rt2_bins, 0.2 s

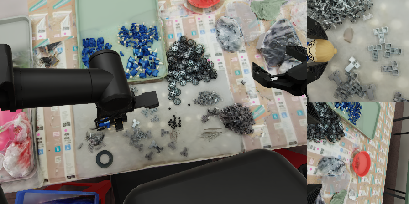R 370 -337 239, 79 20 -58, 26 -97 2, 108. L 305 138 29, -1 14 -99, -100 -8 0, 46. Camera 157 35 853, 22 -4 -97, -20 -98 0

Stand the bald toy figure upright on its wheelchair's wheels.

0 128 128 128 128 128 128 0 130 128 130 128 126 128 162
